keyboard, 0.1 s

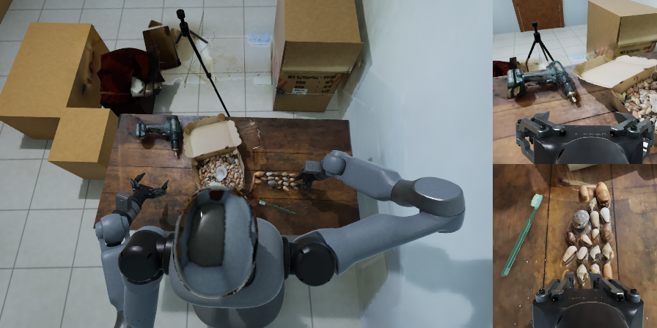R 227 1178 333, -35 94 1, 2 -1 100, 25. L -376 1055 330, 22 58 79, 96 3 -29, 103. Camera 1211, 0 94 34, 100 0 0

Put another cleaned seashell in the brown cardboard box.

R> a2 f5 w1
